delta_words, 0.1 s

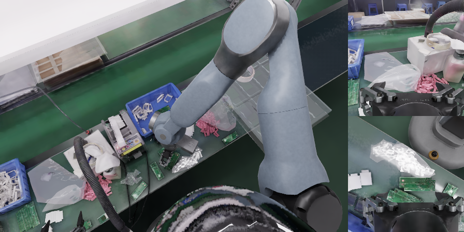R -12 877 253, 0 100 2, -46 1 -89, 98. L -366 801 20, -21 56 80, 96 -2 27, 103. Camera 918, 0 90 44, 100 0 0

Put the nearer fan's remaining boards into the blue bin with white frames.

R right 3 down 13 near 20 tipnear 1 open 1
